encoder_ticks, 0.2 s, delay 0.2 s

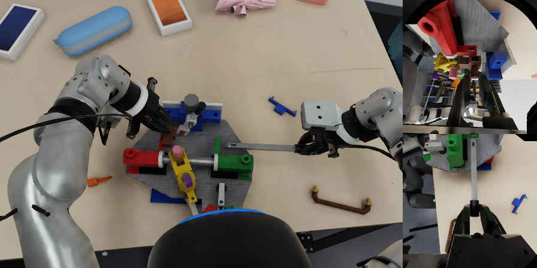R joints -71 -79 71 22 44 6 77, 292 -207 107, 6 56 -83, 98 -17 -5, 17. L joints -112 37 -128 47 100 6 76, 346 51 148, -10 -52 -85, 98 -18 0, 13. Camera 37 23 696, 46 -5 -89, -11 -99 0
1240,1147,2858,2298,2544,2118,2919,17,768,2464,589,2582,3185,2120,2915,13

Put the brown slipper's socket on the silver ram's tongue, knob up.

1240,1147,2858,2296,2549,2115,2917,0,758,2441,591,2572,3182,2093,2889,0
